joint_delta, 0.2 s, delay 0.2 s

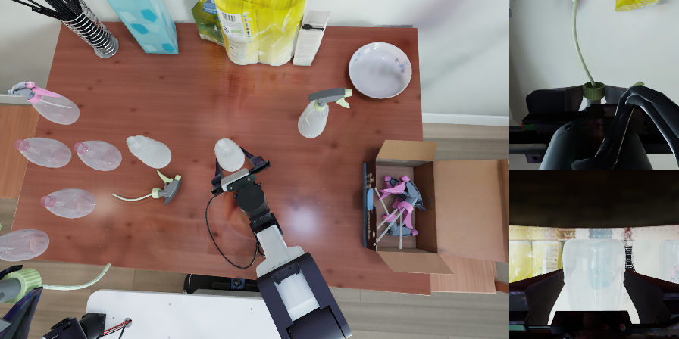R joints 28 129 55 58 0 -1, 467 -31 45, 83 49 -27, -50 86 0, 72. L joints -53 57 82 -28 -13 0, 232 82 478, 79 -61 -8, 61 79 1, 28. Camera 310 -146 713, 18 7 -98, 6 -100 -6

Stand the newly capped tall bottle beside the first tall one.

R512412477436507501459 L500500500500500500472
